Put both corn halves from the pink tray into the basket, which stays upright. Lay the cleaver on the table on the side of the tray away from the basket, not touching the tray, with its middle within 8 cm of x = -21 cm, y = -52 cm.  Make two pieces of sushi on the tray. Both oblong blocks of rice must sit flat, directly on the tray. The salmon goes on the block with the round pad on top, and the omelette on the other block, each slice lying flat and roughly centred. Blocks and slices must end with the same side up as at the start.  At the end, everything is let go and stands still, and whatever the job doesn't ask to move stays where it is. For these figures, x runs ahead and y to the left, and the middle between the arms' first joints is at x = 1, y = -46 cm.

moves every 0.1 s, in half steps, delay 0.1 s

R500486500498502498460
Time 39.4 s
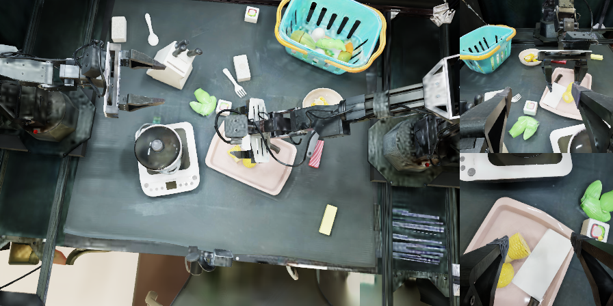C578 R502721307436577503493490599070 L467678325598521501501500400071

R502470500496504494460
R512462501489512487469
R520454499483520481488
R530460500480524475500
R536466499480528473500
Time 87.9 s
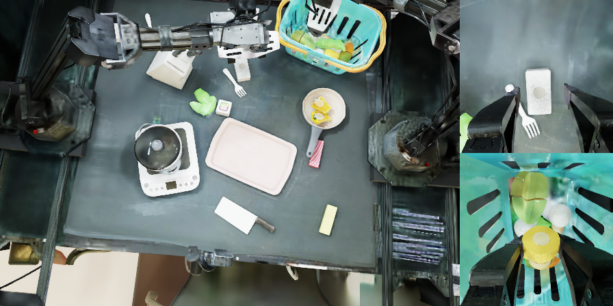C578 R562717381500600498541502591033 L510724366493594533598501518051

R500496502 L496494506
R498496502 L496496504
R498496502 L496496506
R498494502 L496490506
R498496502 L496484506
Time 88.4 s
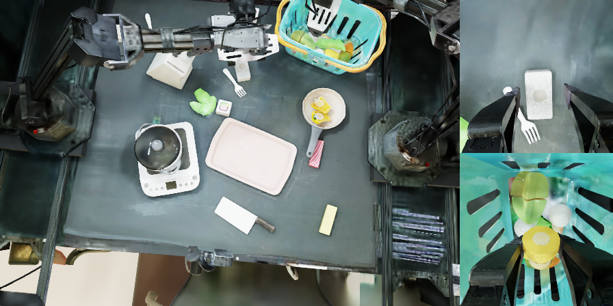C578 R562717381500600498541502591033 L510727366493594533598501518051

R498496502 L496480506
R500496502 L496480506
R498496502 L496480506
R498496502 L496480506
R498496502 L498478506
R498496502 L496478506
R498496502 L498478504
R498496502 L500478504
R498496502 L500478504
R500496502 L500478504
R498496502 L500478504
R498496502 L500476504
R494508502500498502490 L502492502
R490518501 L504510496504498494500
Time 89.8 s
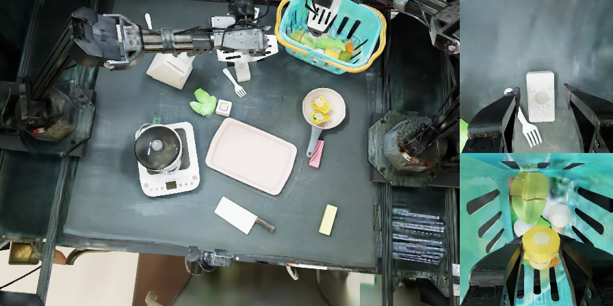C578 R561717381500600499540501592033 L509728366492594533598502518051

R490528499 L506526496502500494500
R494534496 L504534496
R496530496 L500532498500500500500
R496526496 L496532498
R496522496 L494528498500500506500
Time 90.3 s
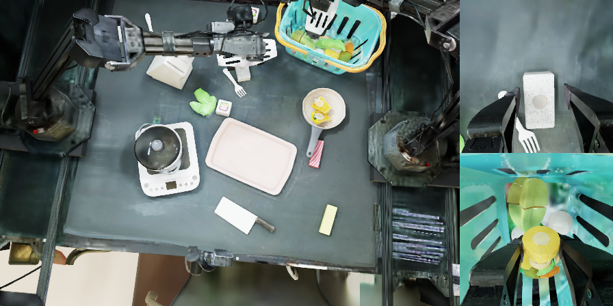C578 R561723382499600499540501592033 L510734365494594534598499519051

R498518494 L492524499500500506500
R498516494 L494522498
R498514494 L496520496500500504500
R496510494498498500523 L494516498500500504460
R498508494498500500523 L496514498500500504460
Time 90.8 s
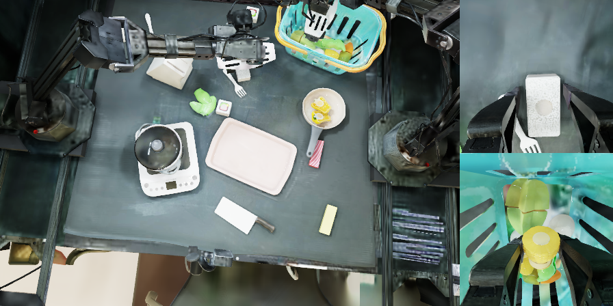C578 R561725382499600499540501592035 L510737365493594534598501519038

R498506494498500500519 L494514498498500504463
R496504496 L494514498498500504465
R498504496 L494512498498500504465
R498504496 L494512498498500504465
R498504494 L494514498
R498476496 L496486498
R498450494 L494460498
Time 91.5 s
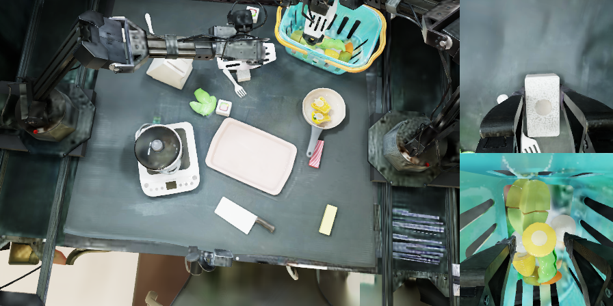C578 R561725381500600498540502592054 L509737365492594534598502519037

R495410492502486500495 L499422482498512502490
R490380495508474501495 L506384468498526496490
R489390487510468501500 L510392443498528494490
R488412477510468501500 L505422425498526494490
R488426475510468501500 L500450418498524496490
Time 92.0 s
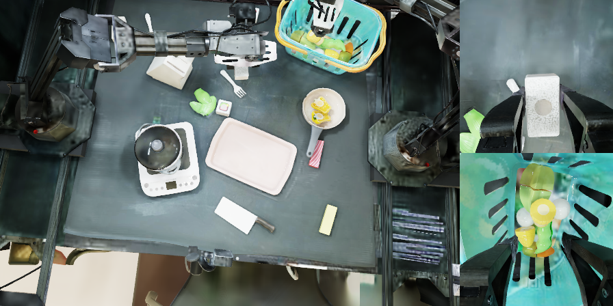C578 R562708378502600499525500597050 L508722357495594533600503505037

R489446481506478502500 L502462442498518496490
R490456473506480502500 L502470442498518498490
R491460463508476501500 L499478434500518498490
R492458450508470499500 L498478420500522498490
R493470460506478500500 L503480434500518496490
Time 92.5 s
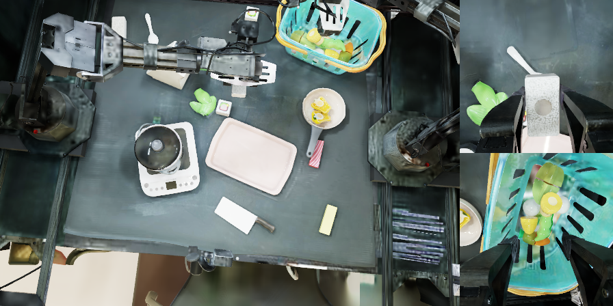C578 R561699373501600504509496600050 L508719344499594533600504493037

R495482456504478498500 L501482436500518496490
R498490448504474498500 L499486434500520496490
R495492436506470496500 L501488424500522496490
R495494452504478498500 L502486440500518496490
R495496456504480498500 L502492440500518498490
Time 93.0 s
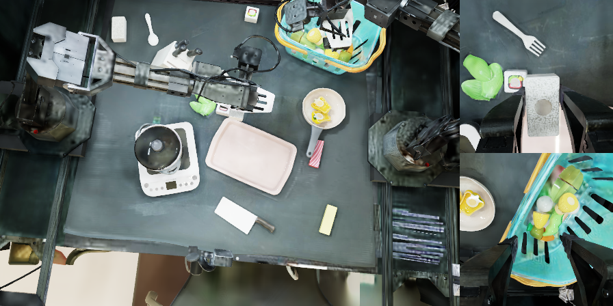C578 R560696361502600508489493599050 L508718327505595532597502478037

R497498452504478498500 L501494436500518498490
R496498444506474496500 L501498424502522498490
R495498458504480498500 L500498442502518496490
R497500454504478498500 L500510444502518498490
R498500444504472496500 L500520442500516498490
